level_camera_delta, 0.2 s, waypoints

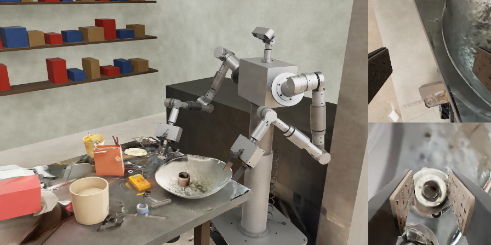R -126 844 1813, -29 84 -46, -85 -1 53, 30. L 202 717 1326, -54 82 -19, -34 -1 94, 78. Camera 884, 0 34 94, 100 0 0

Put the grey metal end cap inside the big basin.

R500495500500500500481 L502501498500500500500
